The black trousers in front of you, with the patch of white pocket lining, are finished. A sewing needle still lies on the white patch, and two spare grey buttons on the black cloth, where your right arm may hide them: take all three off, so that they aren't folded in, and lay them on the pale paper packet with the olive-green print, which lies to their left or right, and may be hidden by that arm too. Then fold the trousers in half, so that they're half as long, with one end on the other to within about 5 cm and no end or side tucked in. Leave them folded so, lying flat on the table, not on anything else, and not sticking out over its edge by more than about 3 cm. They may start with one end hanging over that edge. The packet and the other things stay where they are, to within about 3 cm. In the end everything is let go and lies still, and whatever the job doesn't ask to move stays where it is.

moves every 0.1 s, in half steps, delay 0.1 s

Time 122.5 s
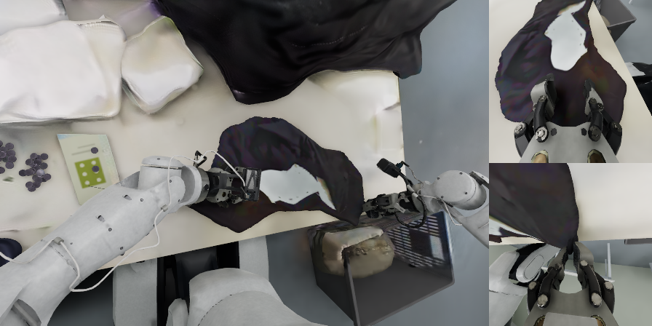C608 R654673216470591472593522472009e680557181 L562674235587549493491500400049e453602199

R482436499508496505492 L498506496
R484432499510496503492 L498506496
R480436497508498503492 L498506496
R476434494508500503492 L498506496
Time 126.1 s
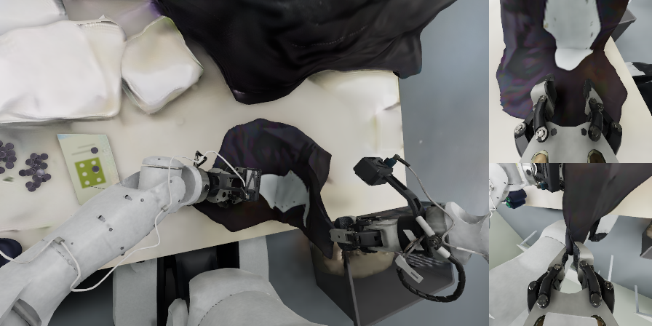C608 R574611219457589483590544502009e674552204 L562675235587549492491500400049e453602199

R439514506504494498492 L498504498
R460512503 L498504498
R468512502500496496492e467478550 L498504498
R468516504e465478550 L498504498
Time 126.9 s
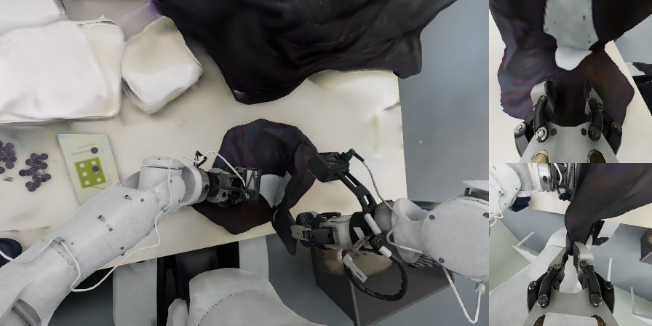C608 R560615221460590482591542507009e663545222 L562675235587549492491500400049e453602199

R488508499e481464519 L498504498
R494508502500498498492 L496504498
R492508501 L496504498
R490506501 L498504498
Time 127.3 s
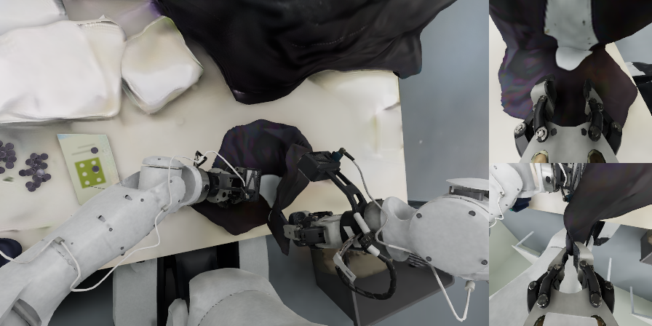C608 R557616221460590482591542508009e659540226 L562675235587549492491500400050e453602199

R490506501498500500492e479468515 L498504498
R494504500e479456511 L496504498
R502504502 L496504498
R504504504 L496506498
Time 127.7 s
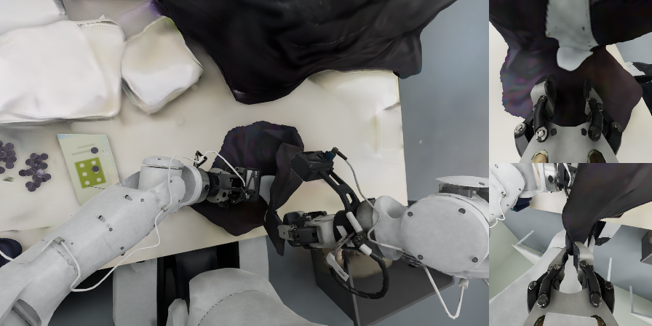C608 R556616221460590481590542508009e656537228 L562675235587549492491500400050e453602199

R504504502 L496506498
R504504502 L498504498
R502502502 L498504498
L496504498
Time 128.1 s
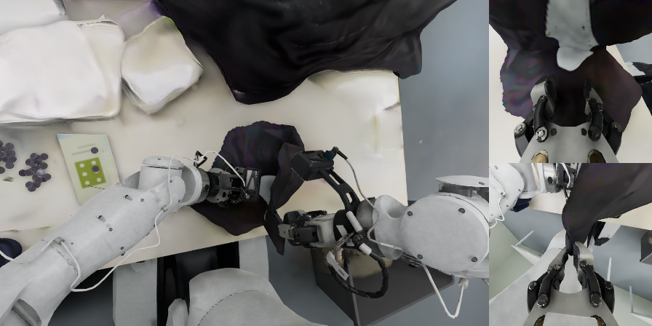C608 R556616221460590481590542508009e656536228 L562675235587549492491500400050e453602199

L496504498
L496506498
L498506498
L498504498
L496504498
L496504498
L496504498
L470492500
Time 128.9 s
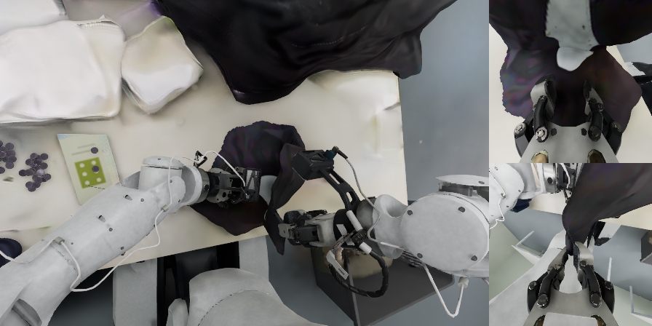C608 R556616221460590481591542507009e656536228 L562675235587549492491500400050e452601199

L444478504
Re488468501 L437470510
Re484460501 L441466514
R504500504 L437472516
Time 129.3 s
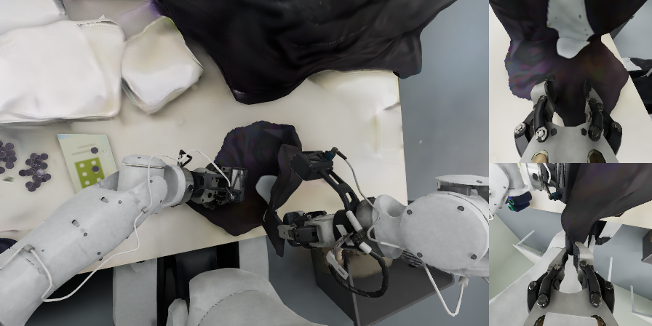C608 R556616221460590481591542507009e655533228 L550671235586551491490500400050e445596198

L433476520
R496502500e482468503 L436474522
R494502500498498500492e476460506 L434472524
R498504502 L436472524
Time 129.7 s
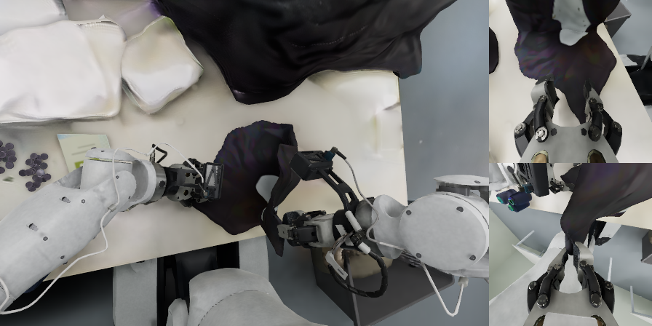C608 R555617221460590480590542508009e652530229 L535667239586550492491499400050e437589196

R484514503496500496492 L436470526
R470522502494498494492 L438468526
R462526501493496491492e427482541 L438468528
R458532503489496491492e413486542 L438470530e475460510
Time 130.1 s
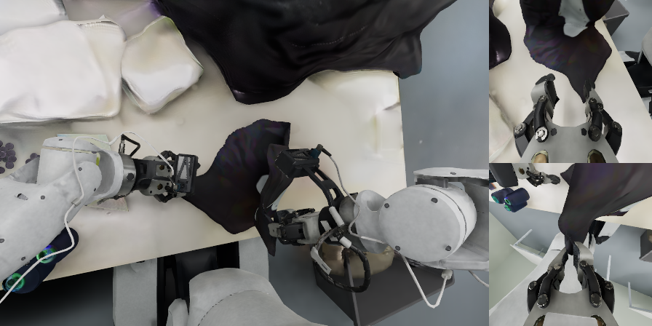C608 R550620221464590476592539507009e643529234 L523663242586550491490499400050e432584196

R453540507487494489492 L438468532e477458513
R453544509485492489492 L440468532
R453546507483492489492 L442466532
R455548511483494489492 L442466532
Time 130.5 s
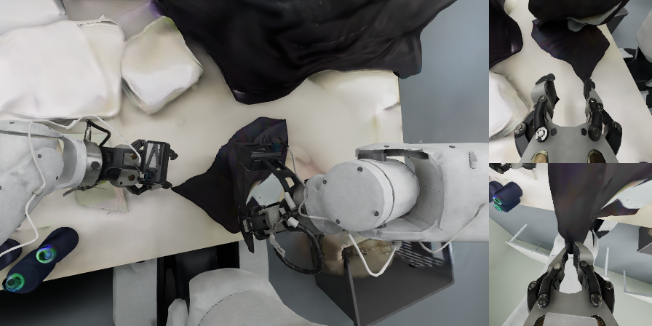C608 R541628222472589464594533509009e626532242 L511657248586550491490499400050e428577197

R457550509481494489492 L442464534
R461554511481492489492e401526515 L441462536
R461556509481492489492e399532507 L443462538e489464515
R465556512483494487492 L445462538e491464517
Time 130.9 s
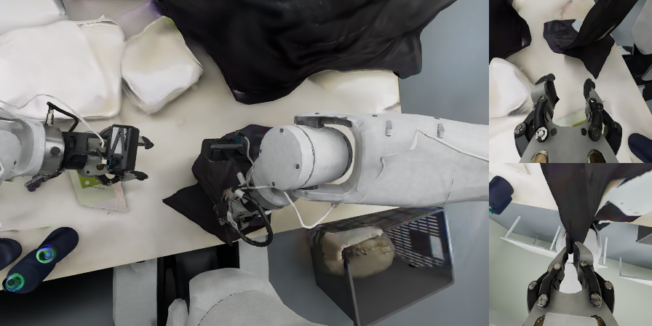C608 R532637222481584450596527509009e609540245 L499651254586550492491499400050e426572198

R465558514489496487492 L443462536
R467562516493496485492 L445460536
R469562516495496486492 L447460539
R473564516497498484492 L447458539
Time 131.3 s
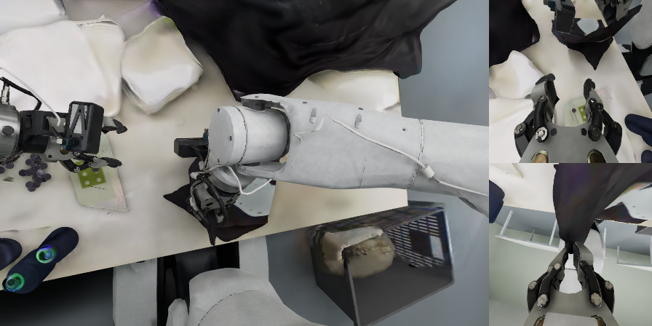C608 R523649223491580440598518509009e590552243 L486643261586550491490499400050e425566202

R475562514499498484492 L447458541
R481562513501498486492e440564468 L453462537e502472526
R495550512505496490492e467548478 L472474526
R501538514505498492492 L478478523
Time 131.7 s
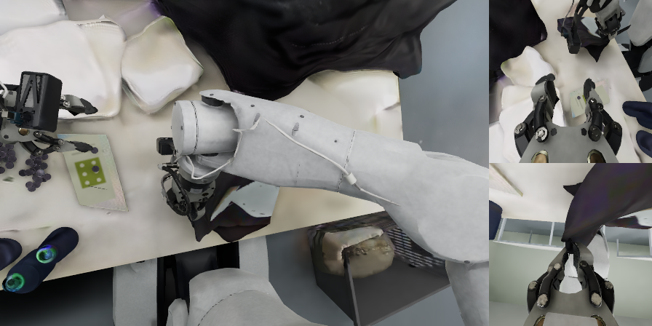C608 R519658223497578438599511509009e579562239 L477638266586550492491500400050e425563205

R497526514504498494492 L481476521
R499526514504498494492 L481476521
R501522514504496496492 L487480517
R503520516504496496492 L489484513e505480518
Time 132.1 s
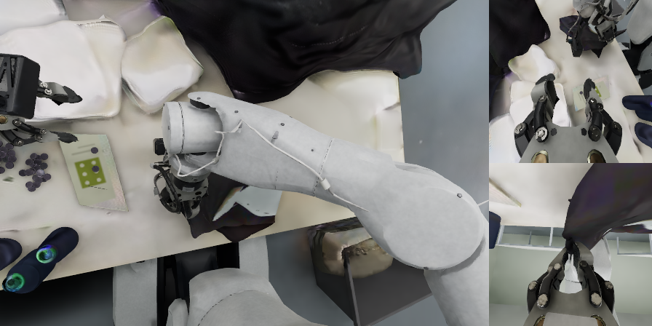C608 R517661223499578437599508508009e576567236 L474635269586550492491500400050e426561207

R503516516506496496492 L493486512e505478518
R505514516506496498492e496512494 L493488510
R505510516506496498493e498512494 L497486510
R501508516 L495488510
